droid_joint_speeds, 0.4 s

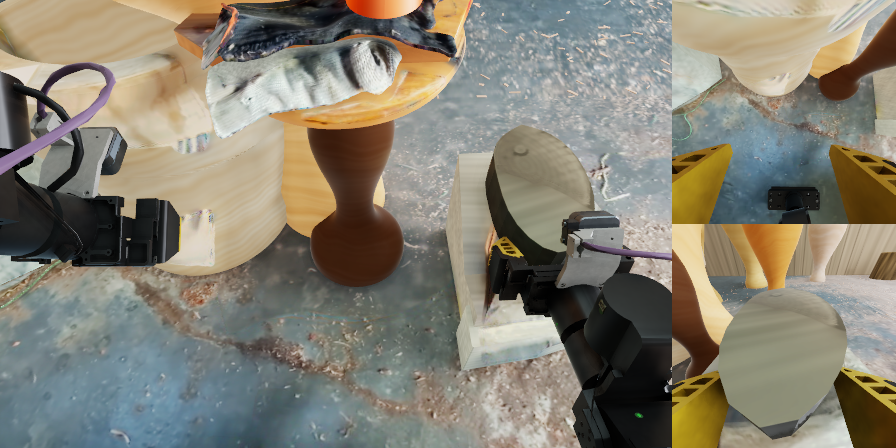R joints 5 56 23 20 1 0, 342 -204 215, 97 6 -22, 7 -100 -1, 92. L joints 13 77 99 -82 6 11, 280 279 322, 49 0 -87, 1 -100 0, 93. Camera 12 8 721, 58 8 -81, 5 -100 -7

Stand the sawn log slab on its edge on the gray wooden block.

[0.07, -0.01, 0.01, -0.03, 0.00, 0.00, 0.45, 0.00, 0.00, 0.00, 0.00, 0.00, 0.00, 0.00]
